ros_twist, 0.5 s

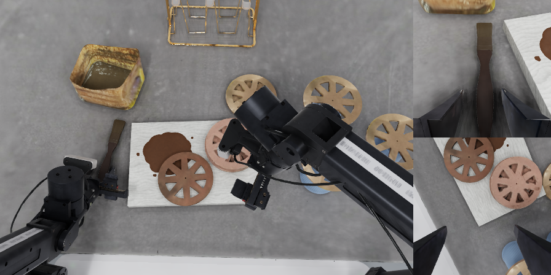R 219 -74 178, 9 21 -97, 92 -39 0, 80. L 265 253 11, 73 -13 -67, -18 -98 -1, 45. Camera 3 2 856, 38 2 -93, 2 -100 -1

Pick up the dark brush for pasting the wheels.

right_twist: {linear: {x: 0.000, y: 0.000, z: 0.000}, angular: {x: 0.00, y: 0.00, z: 0.00}}
right_gripper: {position: 0.080}
left_twist: {linear: {x: 0.011, y: 0.001, z: 0.008}, angular: {x: 0.00, y: -0.04, z: 0.01}}
left_gripper: {position: 0.045}
